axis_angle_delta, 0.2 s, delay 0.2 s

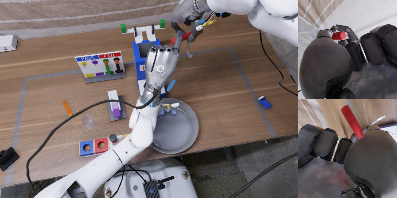R 606 -207 296, -1 -20 -98, -96 -26 6, 16, tips -10 -156 231, -6 -175 230, 4 -143 136, 26 -145 127, 36 -153 115. L 592 -170 299, 90 -41 -16, 20 6 98, 29, tips -48 151 224, -47 187 225, -16 144 127, 5 147 123, 21 152 116. Camera 171 6 763, 45 -9 -89, -20 -98 0

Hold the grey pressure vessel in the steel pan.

right position: -0.1 0.1 0.0; rotation: -0.02 -0.55 0.83 0.1; gripper: 0.4; index: 0.0 -0.1 0.0
left position: -0.5 0.7 0.2; gripper: 3.2; thumb: 0.0 0.1 0.0; index: 0.0 -0.1 0.0
